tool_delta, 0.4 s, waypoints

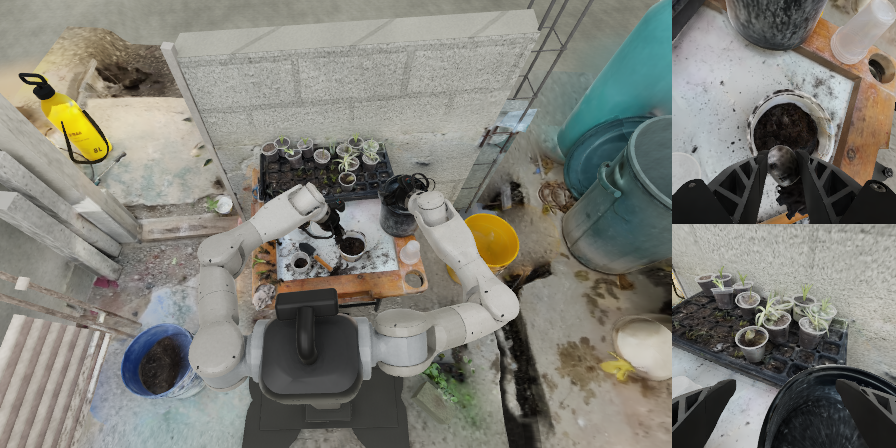R 178 1059 738, -41 54 74, 87 -1 49, 82. L 5 1172 624, 46 89 2, 45 -22 -87, 21. Camera 1328, -1 87 49, 100 1 0

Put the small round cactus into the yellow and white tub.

R500500501500500500501 L521506552503501496497
